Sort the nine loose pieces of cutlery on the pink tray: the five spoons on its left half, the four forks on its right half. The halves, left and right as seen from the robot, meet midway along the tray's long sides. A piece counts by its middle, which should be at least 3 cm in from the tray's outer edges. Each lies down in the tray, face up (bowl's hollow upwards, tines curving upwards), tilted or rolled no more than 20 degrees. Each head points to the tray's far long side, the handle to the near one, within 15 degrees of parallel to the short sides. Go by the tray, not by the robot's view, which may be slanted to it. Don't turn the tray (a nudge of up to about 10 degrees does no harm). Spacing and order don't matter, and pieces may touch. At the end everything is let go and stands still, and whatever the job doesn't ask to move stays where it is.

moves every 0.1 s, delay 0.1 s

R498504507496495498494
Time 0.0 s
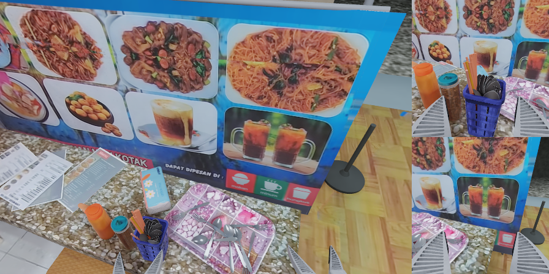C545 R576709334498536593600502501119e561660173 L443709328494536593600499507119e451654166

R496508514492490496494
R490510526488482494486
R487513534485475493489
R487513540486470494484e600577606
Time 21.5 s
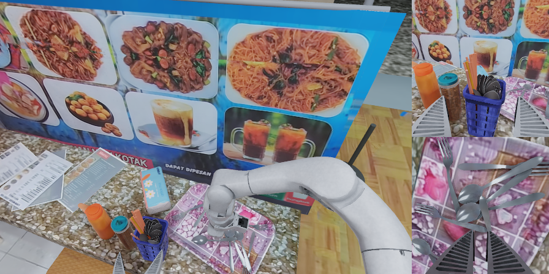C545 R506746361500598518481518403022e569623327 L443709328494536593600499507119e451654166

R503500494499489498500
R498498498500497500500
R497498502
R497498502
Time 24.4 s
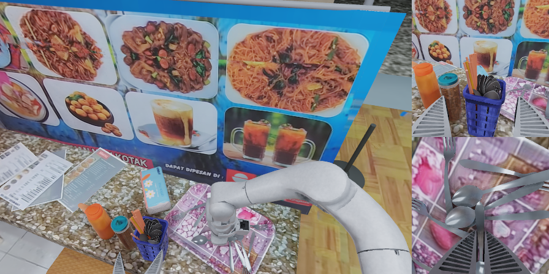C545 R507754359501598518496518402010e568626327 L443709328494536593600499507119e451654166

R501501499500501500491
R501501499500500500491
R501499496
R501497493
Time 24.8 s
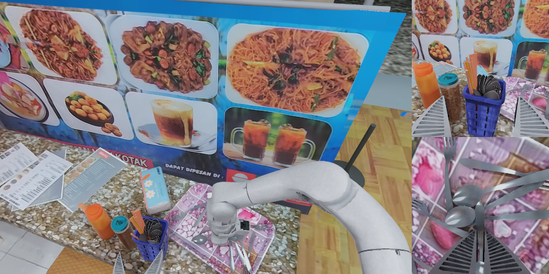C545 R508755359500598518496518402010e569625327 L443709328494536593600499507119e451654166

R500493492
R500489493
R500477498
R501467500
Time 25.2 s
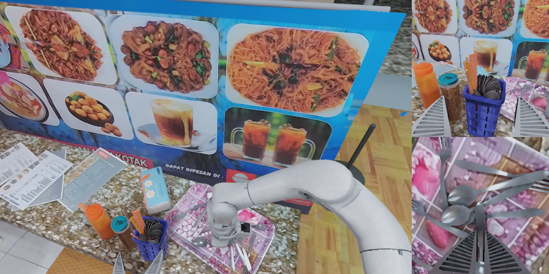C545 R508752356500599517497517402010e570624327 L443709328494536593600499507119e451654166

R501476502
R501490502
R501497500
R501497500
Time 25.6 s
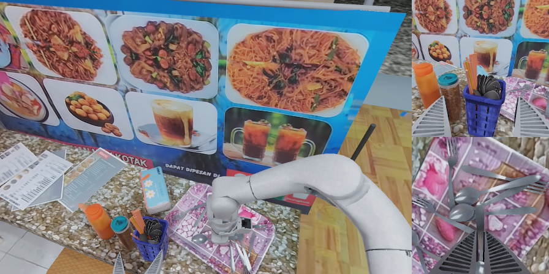C545 R508745356500598518497518402010e571619327 L443709328494536593600499507119e451654166

R500497500
R500498500
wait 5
R503490496498513510491 L515502502497501489487
R505480493496525521491 L531503503494502478487
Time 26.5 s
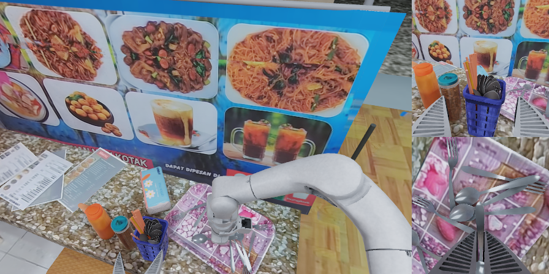C545 R508744355499599517493517402010e574619326 L444710328496538593600496506115e451655166

R508475497494529526491 L536502505493502475482
R508475496492529526491 L536502505493501475488e505527513
R508474496490529526491 L536501506492501474483e505533518
R508474495488529526491e567522453 L535502506492501475489
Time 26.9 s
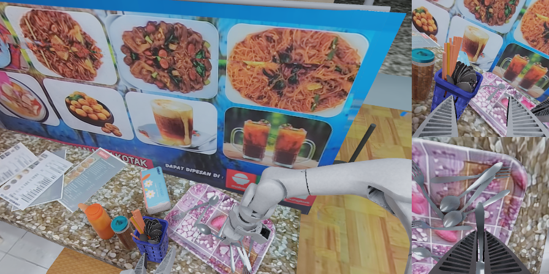C545 R510735351471595511453496412010e603621318 L459711330513545588591460507088e455664170

R508477494485528525491e557526450 L536500507492501476485
R506489496491517515491e530516470 L519499505495500486490e509527520
R504499501498506504491e510506489 L505498505499500496500e488507505
R502492496492511511491 L514503503496500490500
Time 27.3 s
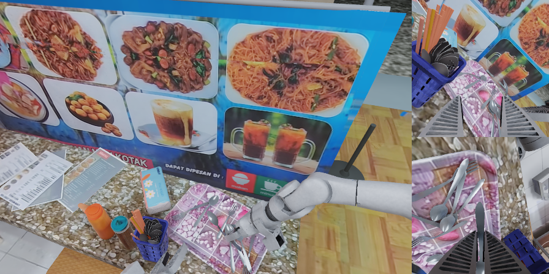C545 R513727349451586509434470431010e623628303 L470712332527546584578438510069e460678180

R502492496492510511491e515508480 L515502502496500490492e502515513
R507493497488515514491 L520501505494501486492
R506488493482520520491 L529503504491501479500
R511490494478522522491 L536502507489501476494e492526529
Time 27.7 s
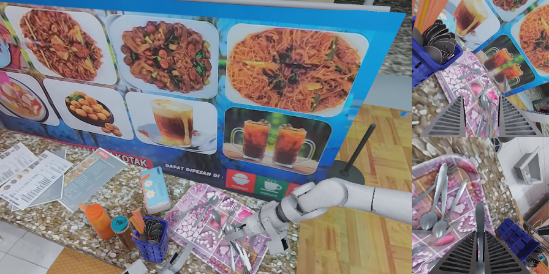C545 R513723346437577505432447450010e628631296 L478713332536547580564425515060e460683185

R511493494476521522491 L534503508488501476494e470515518
R512497492474519522491 L532508505487501477492
R512500490472517522491 L532508504486501478495
R512501489470514521491 L533506505486501478493e471507516
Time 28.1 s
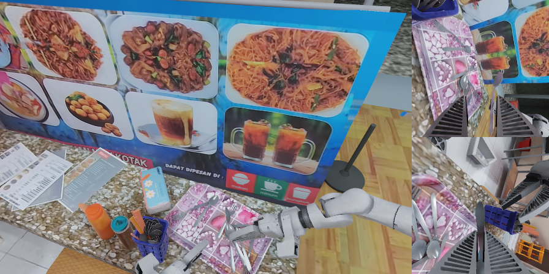C545 R517717343414551502449414500010e633638286 L495713335557542571530409530049e453691195

R511502488470512520491 L533506506486501478500e469506516
R509502487469509520491 L532508504485502479494
R509502485467507520491 L533507504484502479500
R505505488480503511491 L519504504491501488500e487505514
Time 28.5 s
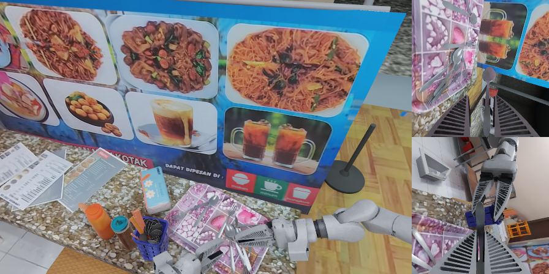C545 R520714341404526499475412540010e632644287 L509715336570535563504411545041e446694201

R501508491494500502491 L504502504498500497500e486500505
R500503497
R500503498
R500503499
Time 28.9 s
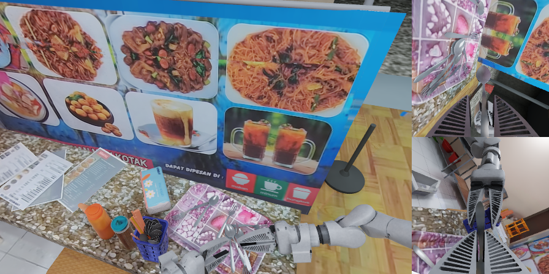C545 R521715338402521498481416550010e629648290 L511716337572533561499413549040e443695203

R501503499
R501503500
R500503500
hold
hold
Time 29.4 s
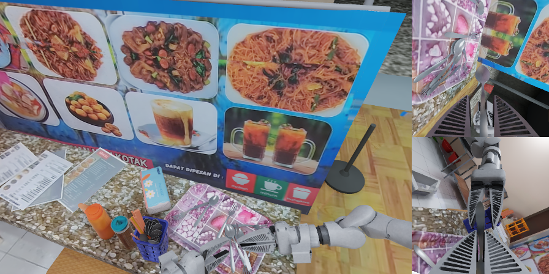C545 R521715338402521498481416550010e629648290 L511716337572533561498413549040e443695204

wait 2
L509504507500500500494
L516507512500500500494
L515507514e488504515
L507504509e478499510
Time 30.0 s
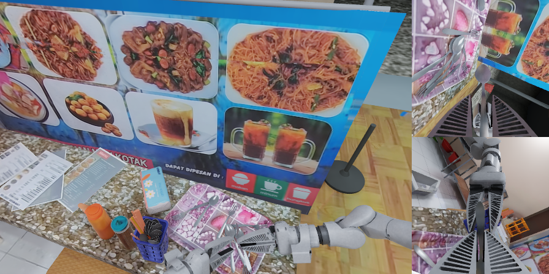C545 R521716338402521498481416550010e629648290 L517717341573532561497413549034e443697207

L503507506
L507506506
L507505507e490501510
L505504507e486500510
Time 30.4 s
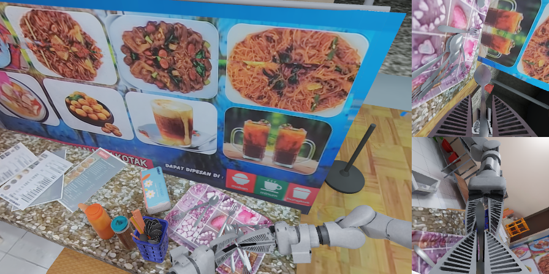C545 R521716338402521498481416550010e629648290 L519718343573533560498413549034e439697210

L503506505
L502503503
L502502503
L503503504e490499507
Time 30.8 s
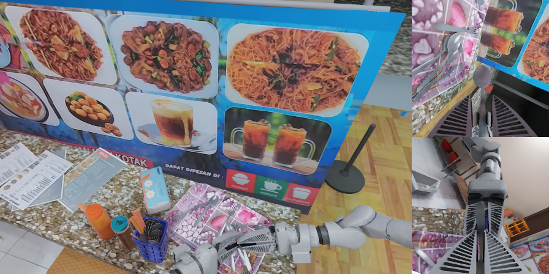C545 R521716338402521498481416550010e629648290 L521720345573533560498413550034e436697212

L503503504e489499508
L500504503
L500502502
L501501502
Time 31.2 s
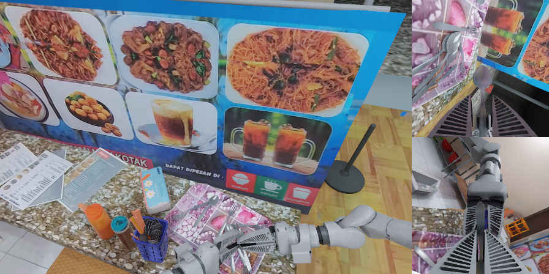C545 R521716338402521498481416550010e629648290 L522720346572533561498413550034e433697214

L500501501500500500466
L499501501500500500466e491498503
L500501500500500500488e491498503
L499501500500500501491
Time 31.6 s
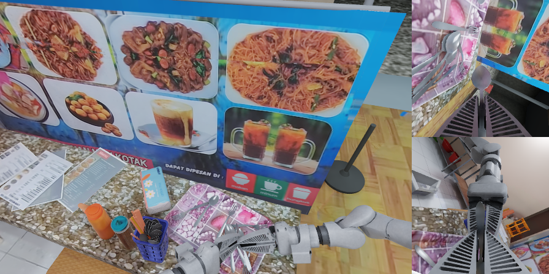C545 R521716338402521498481416550010e629648290 L523720346573532561498413550010e432697215

L499501500500500501491
L499501500500500500491
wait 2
R500499500500500501521
R500499500500500501521
R515496499500500500517
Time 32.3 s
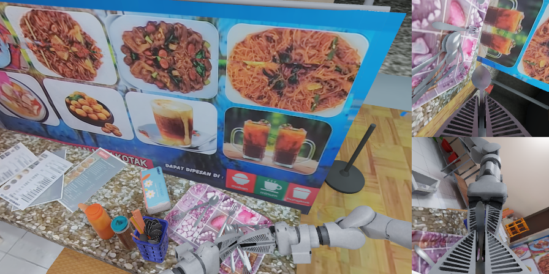C545 R521716339402521498481416550027e630648289 L522721346573533560498413550010e431697216

R529493498
R541487501 L496509512509504514491
R546483501 L491518525518509527491e474499539
R548482501 L491516530522513532491e469497551
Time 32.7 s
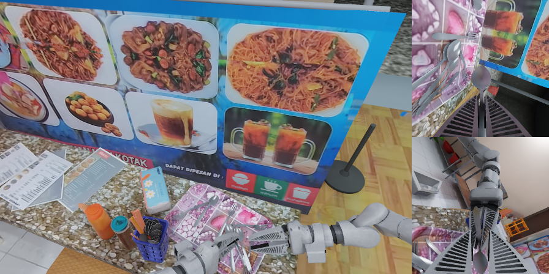C545 R533713338402521497481416550029e631647287 L521724349570538561512410543010e428697220

R548482501 L489517531522515533491
R520504510506498487490 L489517531521517532491
R489515528517495473490 L489517531520517532491
R478524536522491466486e505452504 L488514532519518532491
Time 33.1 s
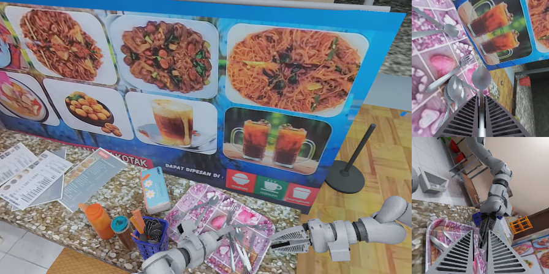C545 R546713338405531496471417547021e632641287 L516733361561553559559420510010e417694241

R478528539522489462491e499453511 L488511533518519532491
R476525541521487461494e489457527 L486510535518520533491
R476525536518485463500 L486508535517522532491
R478526530513484466496 L485507535515522532491
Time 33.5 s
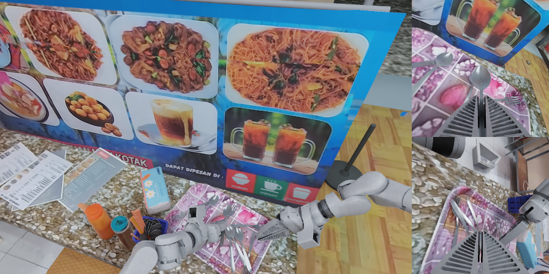C545 R538727350433574497427434517002e629625294 L512740372550566557587457474010e412687263

R479530525510484466500 L484507536514522532491e503468558
R478532523507482466500 L488508529510517522491
R477533521504481466500 L491510521506510513491
R481529514502485473500e421513543 L494514510503504506491
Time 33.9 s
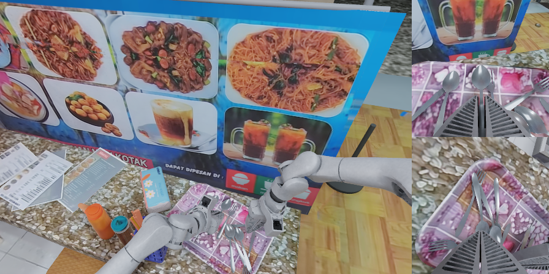C545 R532739361476597499403476491000e608615315 L507746382539574555584496446010e412677282

R483523507500488480500e436522526 L497514505
R492515500499494490500 L499512502
R493507496499497498500 L500510500
R498502498 L500506499
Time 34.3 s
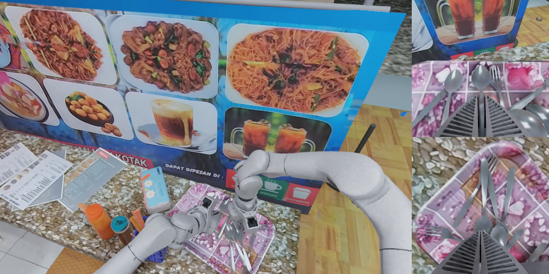C545 R527746365500600500402500478000e585620325 L506751385538574555583500444010e412675284

R498501499 L500504499
R498501498 L500503499500500500514
R498500498 L500502499500500500513
R498500499 L499502499500500501511
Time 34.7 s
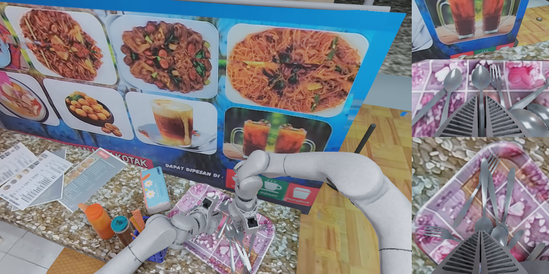C545 R527746365500600499402500478000e585620325 L506752385538574556583499444020e412676284

L499502499
L500502499
hold
hold
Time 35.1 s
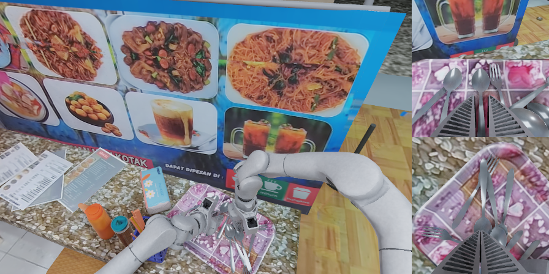C545 R527746364500600499402500478000e584621325 L506752384537574555583500444021e412676284

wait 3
R500511500 L498490497
R500521500 L496480495
R500519500 L493472491
R501512501 L491470487
R502508501 L491470485
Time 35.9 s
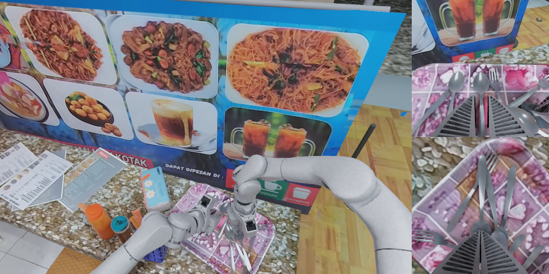C545 R526752364499600499403499477000e583624326 L504742381537574556583500445021e409674282

R502507501 L490472483500499500500
R502506502 L487472482501498500500e482485492
R503505502 L487474481501498500500e480480493
R503503502 L481473485503495501500
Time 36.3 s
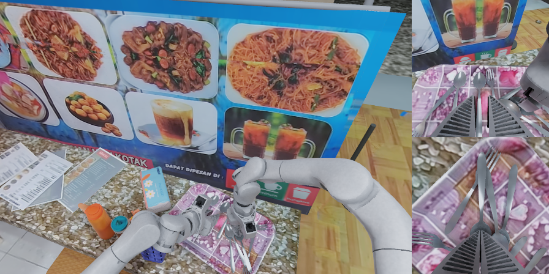C545 R526754364499600499403499477000e583626326 L500732374536574556584500446021e405672279

R502503502 L481474483504493501500
R502503502 L484480477503493500500
R505502502 L482482475504492499500e479483477
R508502503 L480484474504491499500e477478475
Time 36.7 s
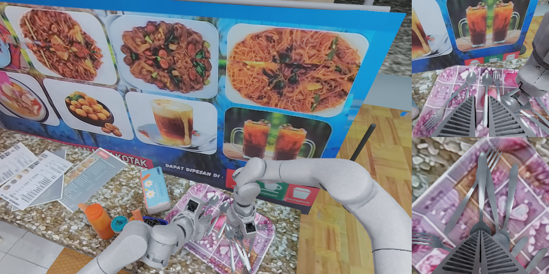C545 R526754364499600499403499477000e583626326 L492720366529570565590504456021e397665271

R511502503 L478485474504491500500
R512502502 L478487474504491499500
R513502502 L473487476505490500500
R513502502 L471488477506490501500
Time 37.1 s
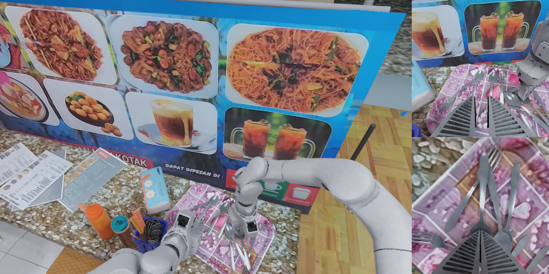C545 R527754365498600499403498478000e584626326 L484714356522565573595504468021e389648262

R513502501 L471491477506490500500
R513502501 L470495475505490500500
R512502501 L472506468502491500500
R509499501 L467511462502490498500e496539424
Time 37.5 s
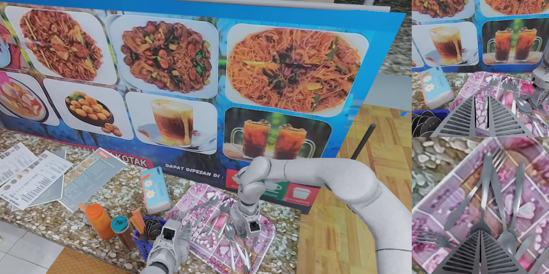C545 R529754366498600499403498478000e585625325 L475706352514556582597507478021e386636251

R507496500 L459511459504488497500e498552397
R505495500 L448514457504486497500e504544382
R502489501 L438517457503484498500e511522379
R500485500 L439519458503485498500e517500391
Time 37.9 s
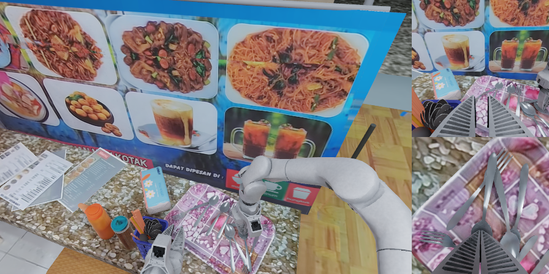C545 R530753365500600499403499477000e586624325 L464704344507546589599505489021e387644227

R500483501 L450519462502488497500e519485417
R499485493504502500521 L463515471502491496500
R499488488507504500521e525484491 L473507481503494496500
R500489489508505501514e525488490 L479505485503496497500
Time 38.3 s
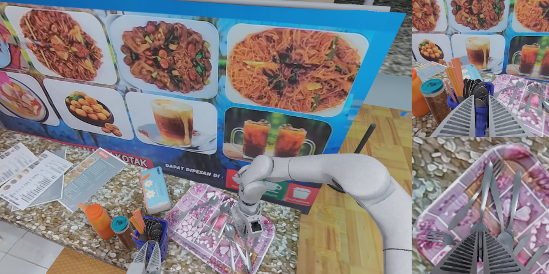C545 R530748362500600502402500478012e589620324 L450708333498541591600502501021e393642201

R500491492506505501500 L483503489503496498500
R501492495505504500500 L487502491502497498500
R503495497504503500500 L491500494502498498500
R502497496504503500500 L495500497
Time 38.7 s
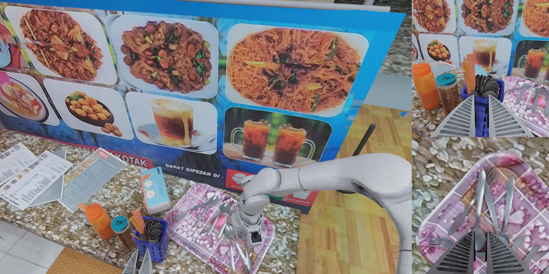C545 R529745358498600509401500484019e596616322 L443709329494537593600499507021e396638195

R503499497504503500500
R502499497503503500500
R503499497503503500500
R502500497503502500500
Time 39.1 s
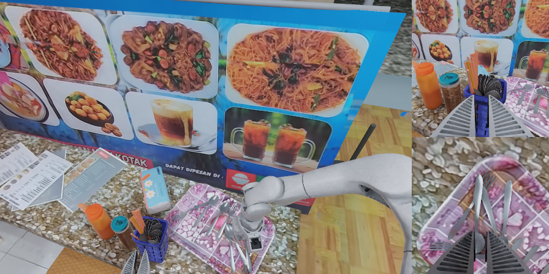C545 R529745355498599513401500487019e598615321 L442709328494537593600499507021e397638194

R503500498503502500500
R503499499503502500500
R503499501
R503499502 Le497498504
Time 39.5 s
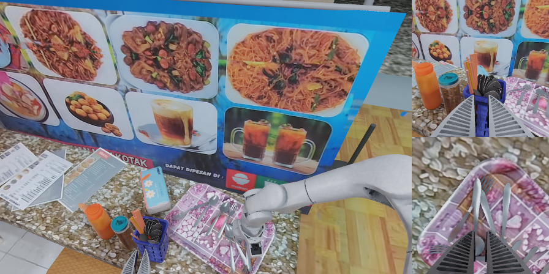C545 R529745354498599516401500488019e599615320 L443709328494537593600499507021e397638194

R503499503 Le497498504
R503499503
R503499503
R503499503
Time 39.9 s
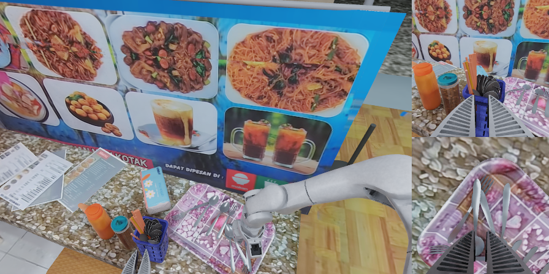C545 R529745354498599516401500489019e600615320 L443709328494536593600499507021e396637194

R502499502
hold
hold
hold
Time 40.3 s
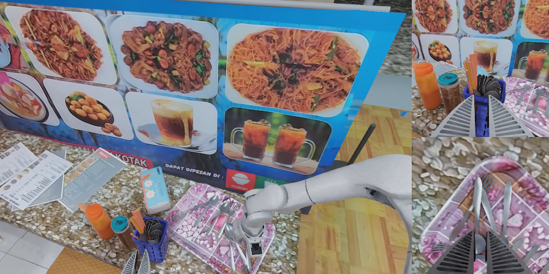C545 R529745354498599517401500489019e600615320 L443709328494536593600499507021e396637195

hold
R504508501500501500505
R508515502500502500505
R505517500
R500515498
R499512498
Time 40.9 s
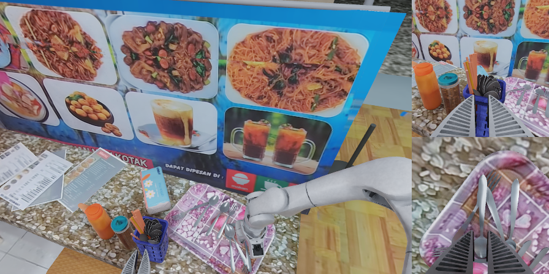C545 R532750355499598517400500491023e600617320 L443709328494536593600499507021e396637195

R499510498
R499508498
R499506498
R499504499500500500477
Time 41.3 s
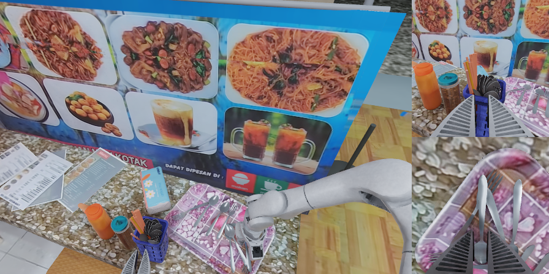C545 R532753355499599517400500491023e600619320 L443709328494536593600499507021e396637195

R499503499500500500477
R499502498499500501491
R499502498499500501491
R500502498499500500491
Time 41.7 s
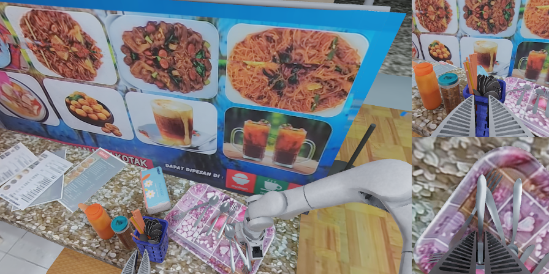C545 R532753356498598518400500491011e600619320 L443709328494536593600499507021e396637195

R500499494
R500496491
R500490492
R500485497
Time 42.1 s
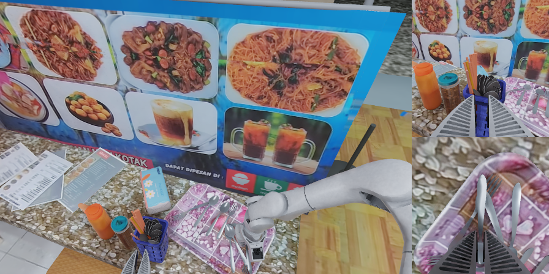C545 R532752353499599517400500490011e600618320 L443709328494536593600499507021e396637195

R500478501
R499473501
R498481501e507495496
R498492501e504501498
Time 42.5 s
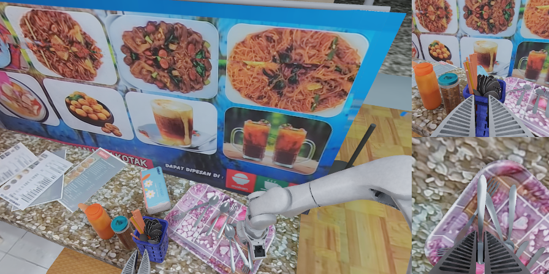C545 R532745353499599517400500491011e602614319 L443709328494536593600499507021e396637195

hold
R498500498
R498500498
hold
hold
